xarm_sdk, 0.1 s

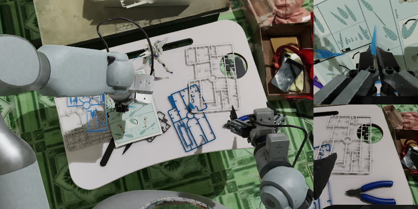R 413 -209 138, 79 12 -60, 16 -99 2, 92. L 416 137 20, 0 -1 -100, -100 3 0, 7. Camera 124 25 1207, 25 2 -97, 7 -100 0
right.set_servo_cartesian([413.2, -208.8, 137.5, 178.5, -53.3, 10.7])
right.set_gripper_position(850)
left.set_servo_cartesian([416.3, 137.3, 19.9, 179.8, -0.8, -91.6])
left.set_gripper_position(68)

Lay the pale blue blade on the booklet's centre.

left.set_servo_cartesian([416.8, 137.6, 19.1, 179.9, -0.9, -91.6])
left.set_gripper_position(41)
